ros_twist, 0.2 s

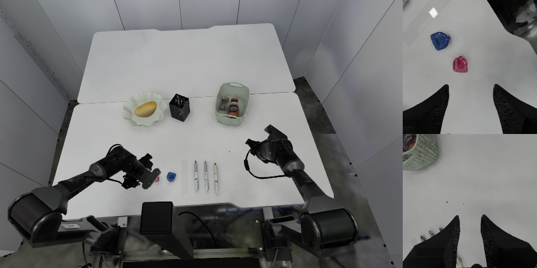R 275 -269 150, 40 5 -91, -52 -81 -28, 26. L 205 180 114, 13 -5 -99, -80 59 -13, 60. Camera -124 -49 963, 52 0 -86, -2 -100 -1

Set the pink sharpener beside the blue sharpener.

right_twist: {linear: {x: 0.000, y: 0.000, z: 0.000}, angular: {x: 0.00, y: 0.00, z: 0.00}}
right_gripper: {position: 0.027}
left_twist: {linear: {x: -0.002, y: 0.001, z: 0.003}, angular: {x: 0.00, y: 0.00, z: 0.00}}
left_gripper: {position: 0.060}
